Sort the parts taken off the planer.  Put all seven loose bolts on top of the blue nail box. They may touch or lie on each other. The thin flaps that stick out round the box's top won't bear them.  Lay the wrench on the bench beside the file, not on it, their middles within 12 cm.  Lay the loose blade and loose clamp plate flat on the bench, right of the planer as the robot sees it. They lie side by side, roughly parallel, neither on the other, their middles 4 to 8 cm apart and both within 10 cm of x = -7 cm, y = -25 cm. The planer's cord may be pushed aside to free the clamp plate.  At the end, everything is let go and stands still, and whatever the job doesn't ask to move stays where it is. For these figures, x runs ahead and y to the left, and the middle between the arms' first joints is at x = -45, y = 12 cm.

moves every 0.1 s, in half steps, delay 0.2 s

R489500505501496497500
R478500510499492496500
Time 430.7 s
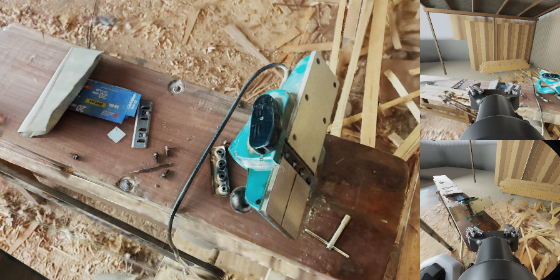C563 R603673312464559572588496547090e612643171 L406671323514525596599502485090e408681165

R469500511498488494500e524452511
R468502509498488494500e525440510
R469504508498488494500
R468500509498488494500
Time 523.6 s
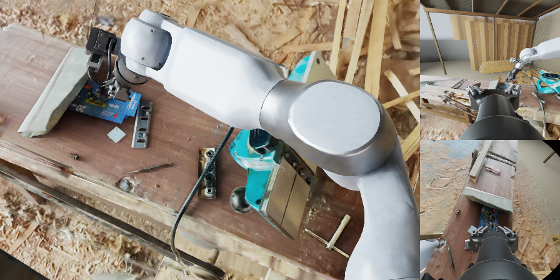C563 R450721393461588527518478596010e542625315 L406671323514525596599502485090e408681165

R502498503
R502498503
R502498503
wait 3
R499510503
R498518504
R496522505
R499518506
R501516504
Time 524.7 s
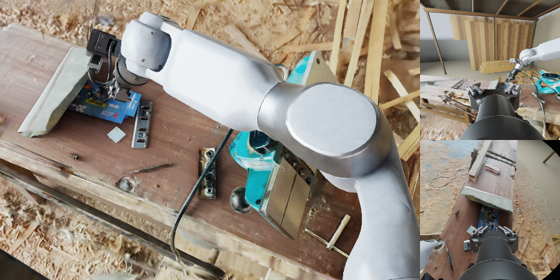C563 R449724393461588528518478596010e541627314 L406671323514525596599502485090e408681165

R501514504
R498514504
R498506501500500500514
R497500499498500501509
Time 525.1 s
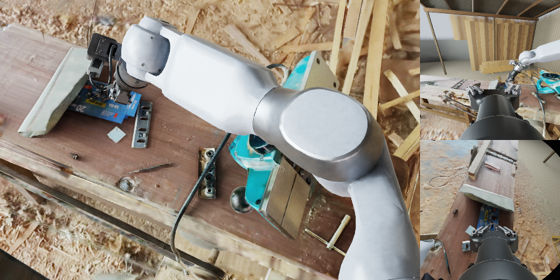C563 R449727394462588528517477596010e540629314 L406671323514525596599502485090e408681165

R504486499500500500506
R507476500
R504470495
R498474489e507466503
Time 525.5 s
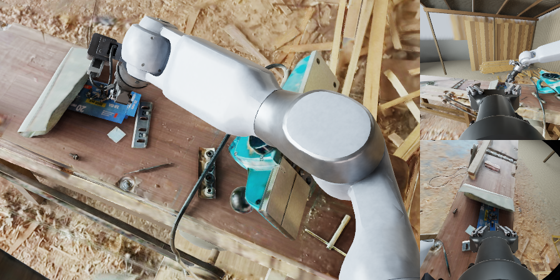C563 R451725394462588528518477596018e541629314 L406671323514525596599502485090e408681165

R497486492e501472502
R501496497
R497502492
R496502493
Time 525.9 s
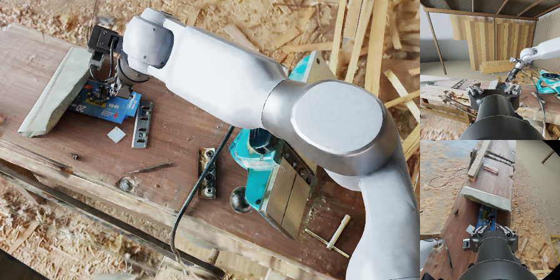C563 R451721394462588528518477596018e542625315 L406671323514525596599502485090e408681165

R497502495
R498502497
R498502497
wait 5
R491500494499500503500e500500500
R475504483497504507500e500504500
R457508468496510512500e500510500
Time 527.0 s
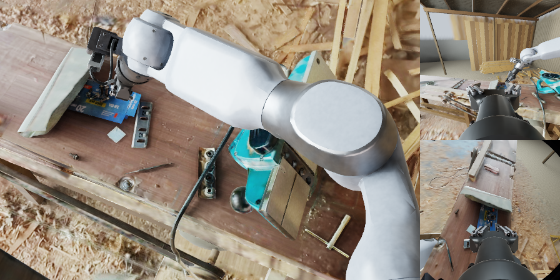C563 R450721393461588528518477596018e542626315 L406671323514525596599502485090e408681165

R443514449493514514500e502514499
R440518434490516514500e502518499
R441518426488518515500e503520498
R448522414484520513500e504520499
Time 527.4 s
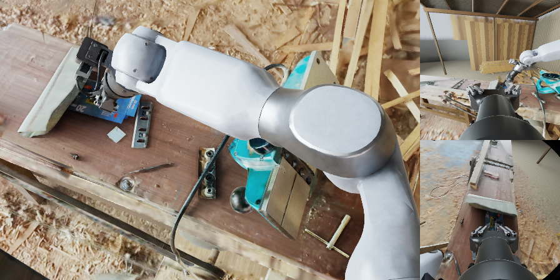C563 R440723385456585530531483594018e542628315 L406671323514525596599502485090e408681165

R465526411483520507500e503520498
R476524413485516503500e503518498
R484520422486512500500e503516498
R491516436487508499500e502512499
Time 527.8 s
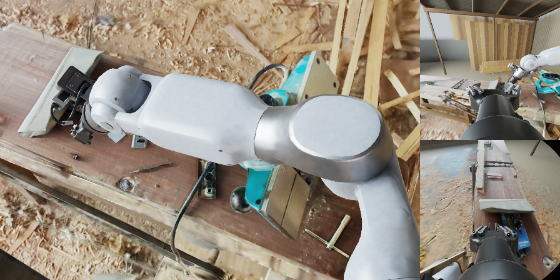C563 R432728369455585527546496589018e543632314 L406671323514525596599502485090e408681165

R495508460493506500500e502506499
R498502482e502504499
hold
hold
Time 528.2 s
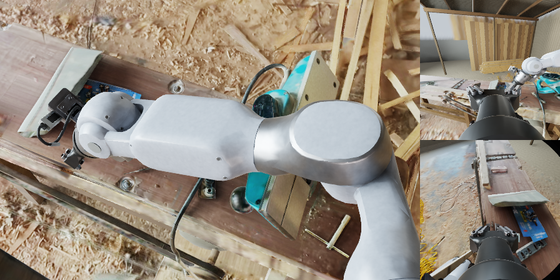C563 R431730359456587524550501587018e543633314 L406671323514525596599502485090e408681165

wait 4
R503512501500502500500
R503522501500504500500
R502520499e484480501
R501514502500504500500e478466503
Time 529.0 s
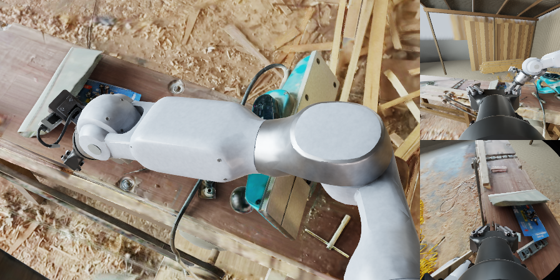C563 R431732359457587525551501586018e543633314 L406671323514525596599502485090e408681165

R505510511503504498500
R507508510501504497483
R503502508500502500483
R503500508500502500491
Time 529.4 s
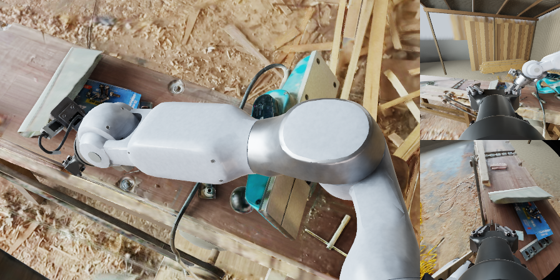C563 R431735358457587525552501585010e541631314 L406671323514525596599502485090e408681165

R503500508500502500491
R502502506500502500491
R503490512
R507480517
R507470522e494456502
R507470522e491452501
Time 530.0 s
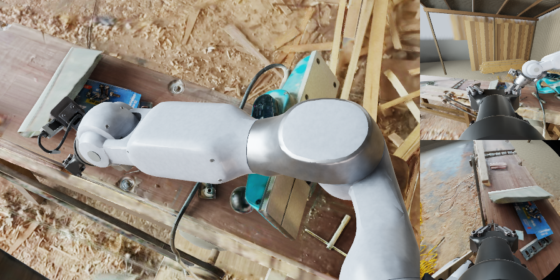C563 R431733359458587525552501585010e540629314 L406671323514525596599502485090e408681165

R507472522
R505474518
R504478514
R503486512
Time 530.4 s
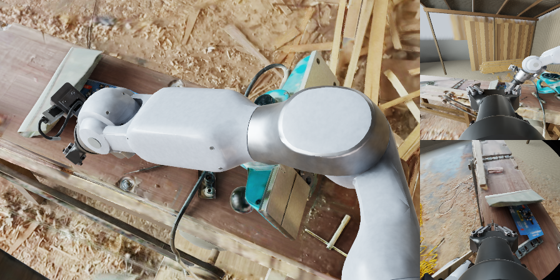C563 R432728362458587525552501585010e540623314 L406671323514525596599502485090e408681165

R502494506e494488499
R501498504e494490499
R499498506
hold
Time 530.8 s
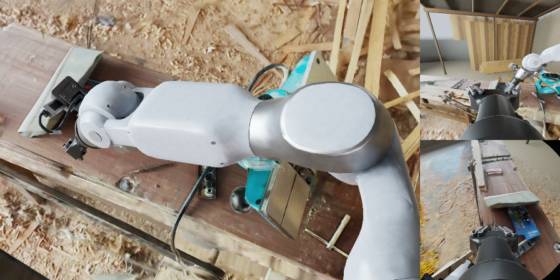C563 R433726363458587526553501585010e540622315 L406671323514525596599502485090e408681165

R501498504
R501498504
R499498506
R499498506
R501498504
R502498506
R502498506
R501498504
R499496510503500501491e498498501
R498492526507496503491e500498500
R496486545512490507491e502498499
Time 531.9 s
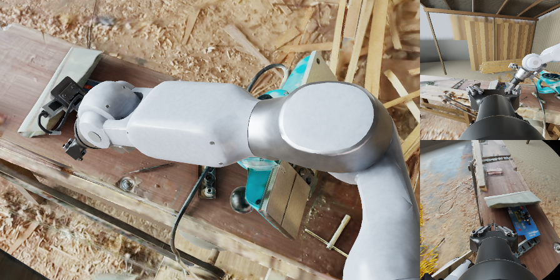C563 R433726363457587526553501585010e540621314 L406671323514525596599502485090e408681165

R500480565516488506491e503498501
R507478577521484506491e504498499
R509476575522476505491e506496501
R522480574522472500491e506496501
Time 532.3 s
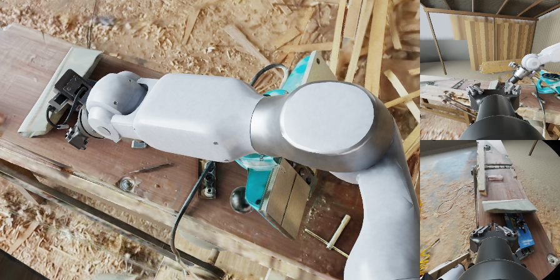C563 R431723372450582529542494591010e541621315 L406671323514525596599502485090e408681165

R531484568521470496491e506496501
R542492561521468491491e507496500
R552500550517468486491e507496500
R564506542515470483491e507496500
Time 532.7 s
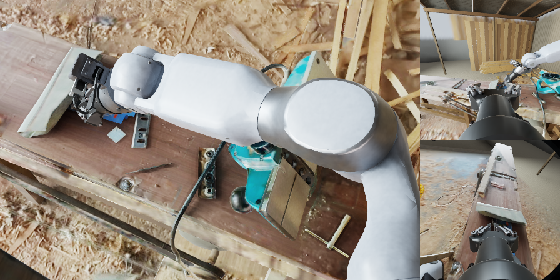C563 R435721383445579527517479596010e542620315 L406671323514525596599502485090e408681165

R565508536512472482491e507496500
R566508531508478480491e504498499
R554506527506484484491e503498501
R532500520504492492491e502498499
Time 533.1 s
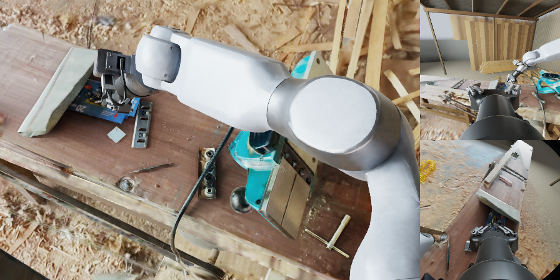C563 R448724388451584522492471595010e543620315 L406671323514525596599502485090e408681165

R517498515e500498500
R506496508
R502496506
R502496506
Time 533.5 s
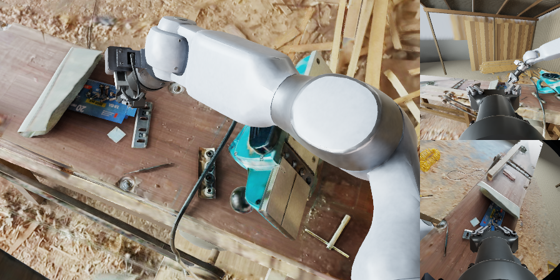C563 R452724389453586521487470595010e543620315 L406671323514525596599502485090e408681165

R502496506
R502496506
R501496504
hold
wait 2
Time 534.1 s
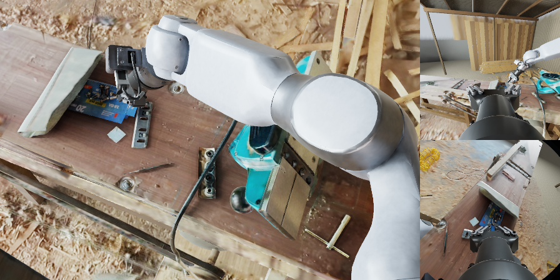C563 R452724390453586521488470594010e543620315 L406671323514525596599502485090e408681165

R498510501
R497518502
R498518501
R499514503
R498514504e502528499
R498512501499500498514e506526501
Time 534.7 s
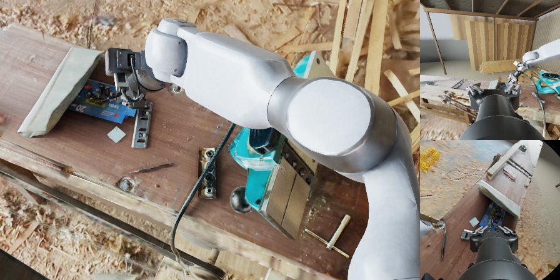C563 R451726390453585521488470595010e542622315 L406671323514525596599502485090e408681165

R499502498498500501509
R504484502501500502506
R507476500
R503472493
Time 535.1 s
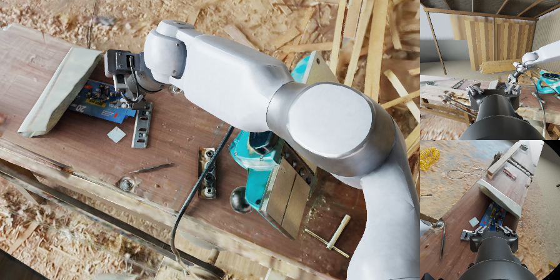C563 R452727391453586521488470594018e543624315 L406671323514525596599502485090e408681165

R501472490
R501472490e522494500
R499482491e519504500
R495494489
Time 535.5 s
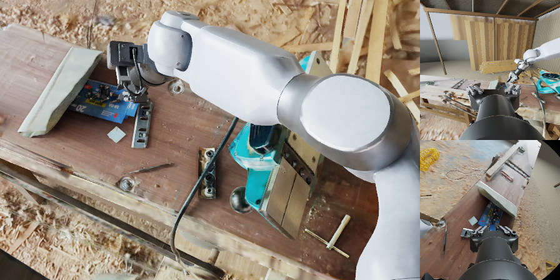C563 R453721391453586522488469594018e546621315 L406671323514525596599502485090e408681165

R497504488
R497504492
R498504494
R498504494
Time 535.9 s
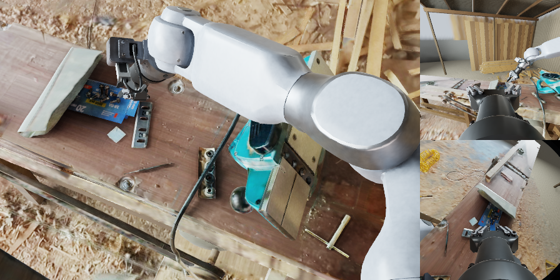C563 R453720390453585522488469594018e548621315 L406671323514525596599502485090e408681165

R498504494
R498504494
R498502494
R499502496
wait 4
R499500498501498497500e497500499
R494502492502492496500e496500501
R489504483504484495500e496502501
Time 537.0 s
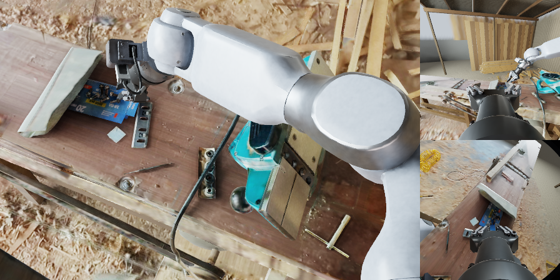C563 R453720390453586521487470594018e548622315 L406671323514525596599502485090e408681165

R488506474507478493500e496504501
R484508465508470490500e496504501
R485512455508464487500e493506500
R487514456510460486500e493506500
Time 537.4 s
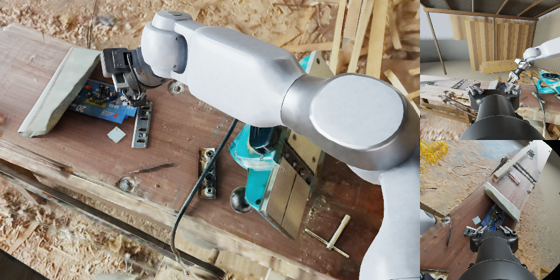C563 R451721385456588518469466589018e547622315 L406671323514525596599502485090e408681165

R492516452509456482500e490508499
R500516457512456478500e490508499
R503514462513454477500e493508500
R511512466515454476500e493508500
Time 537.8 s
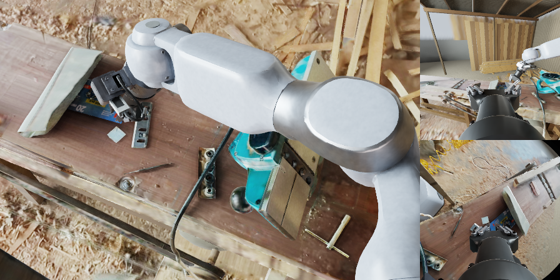C563 R451725377464592513439466571018e546624315 L406671323514525596599502485090e408681165

R517510475517456475500e493506500
R521506484517456472500e490508499
R522502493517458472500e489510498
R520496501517464472500e490508499
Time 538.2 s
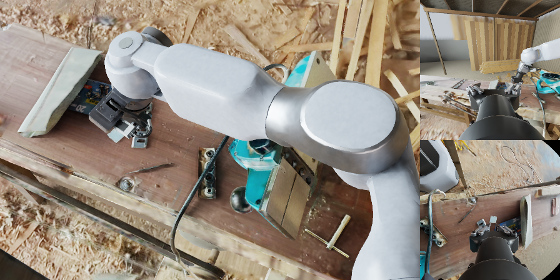C563 R456727373480597516413475542018e544625315 L406671323514525596599502485090e408681165

R523492509518468473500e490506499
R517488511518472476500e493506500
R519486514515476478500e494506499
R509486511512480482500e494504499
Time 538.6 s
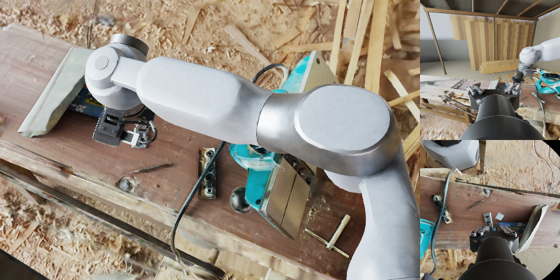C563 R462725376495596527402490517018e543627315 L406671323514525596599502485090e408681165

R508488512509488489500e494504499
R499494503506492494500e497502499
Re497500499
hold
